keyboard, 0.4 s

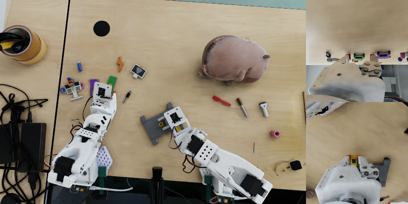R 83 636 -34, -3 100 5, -90 -1 -43, 13. L -138 659 107, 21 58 78, -97 1 26, 39. Camera 669, 0 99 12, 100 0 0

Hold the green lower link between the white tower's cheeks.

R> a1 x13 L> q1 x24
